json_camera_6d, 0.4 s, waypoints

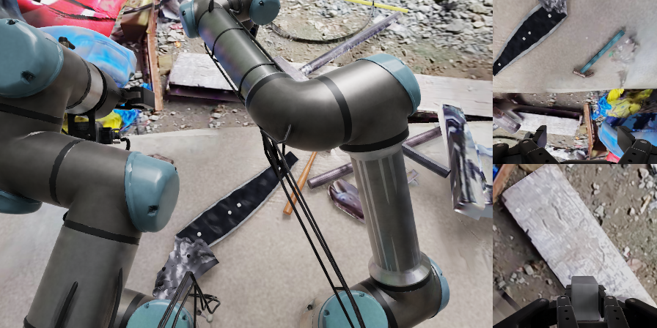R -14 -339 1094, 2 45 89, 68 -65 32, 33. L -232 -106 655, -1 -1 100, -100 4 -1, 88. Camera 942, -1 -45 -89
{"right": {"position": [-0.014, -0.339, 1.094], "rotation": [-0.729, -0.605, 0.322, 0.685, -0.655, 0.320], "gripper": 0.033}, "left": {"position": [-0.232, -0.106, 0.655], "rotation": [0.038, 0.999, 0.008, -0.999, 0.038, -0.014], "gripper": 0.088}}

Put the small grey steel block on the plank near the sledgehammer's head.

{"right": {"position": [-0.076, -0.348, 1.177], "rotation": [-0.728, -0.605, 0.320, 0.685, -0.655, 0.320], "gripper": 0.000}, "left": {"position": [-0.232, -0.106, 0.655], "rotation": [0.038, 0.999, 0.008, -0.999, 0.038, -0.013], "gripper": 0.088}}
